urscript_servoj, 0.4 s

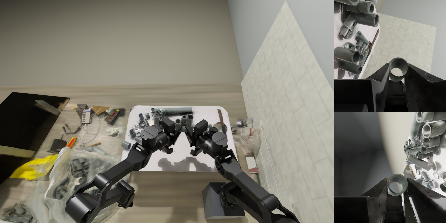R joints 25 52 16 23 -17 100, 267 -51 166, 72 66 -21, -31 3 -95, 26. L joints -35 67 24 28 17 -98, 269 -18 167, 59 -77 -24, 32 -5 95, 22. Camera -114 30 914, 54 1 -84, 0 -100 -2
servoj([0.4353, 0.9096, 0.2834, 0.3984, -0.2968, 1.7424]) # right
rq_move(178) # right
servoj([-0.6074, 1.1726, 0.4249, 0.4898, 0.2969, -1.7150]) # left
rq_move(189) # left

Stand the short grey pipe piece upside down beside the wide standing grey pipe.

servoj([0.4355, 0.9108, 0.2850, 0.4020, -0.3051, 1.7404]) # right
rq_move(203) # right
servoj([-0.6089, 1.1728, 0.4255, 0.4896, 0.2960, -1.7173]) # left
rq_move(204) # left
